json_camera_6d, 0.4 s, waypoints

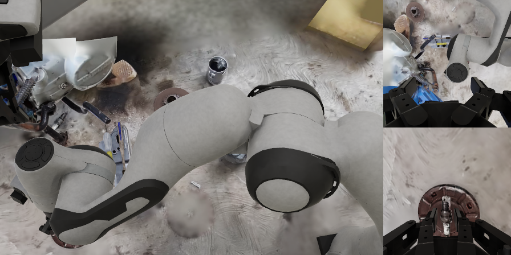R -309 227 962, -9 55 83, 42 -73 54, 28. L -246 -54 560, 1 38 93, 15 92 -37, 85. Camera 1019, 0 -38 -93
{"right": {"position": [-0.309, 0.227, 0.962], "rotation": [-0.904, -0.395, 0.163, 0.417, -0.735, 0.535], "gripper": 0.028}, "left": {"position": [-0.246, -0.054, 0.560], "rotation": [0.989, -0.141, 0.051, 0.150, 0.916, -0.373], "gripper": 0.085}}

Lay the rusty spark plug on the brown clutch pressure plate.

{"right": {"position": [-0.280, 0.195, 0.907], "rotation": [-0.901, -0.400, 0.165, 0.423, -0.734, 0.531], "gripper": 0.034}, "left": {"position": [-0.246, -0.055, 0.560], "rotation": [0.988, -0.139, 0.060, 0.152, 0.912, -0.380], "gripper": 0.085}}
